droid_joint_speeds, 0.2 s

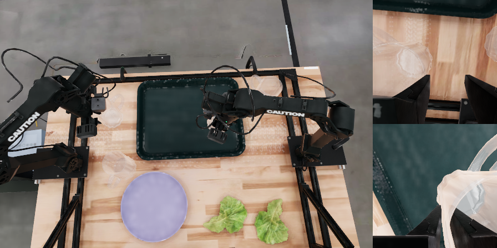R joints -17 99 80 -58 1 6, 113 -113 131, 8 20 -98, 92 -40 0, 7. L joints 52 67 64 -80 10 46, 133 318 189, -1 -19 -98, -100 -8 2, 33. Camera -163 6 1003, 30 0 -95, -5 -100 -1

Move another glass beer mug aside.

[0.00, 0.01, 0.01, -0.03, 0.01, 0.00, 1.00, 1.06, 0.33, 0.19, 0.27, 0.00, -0.48, 0.57]
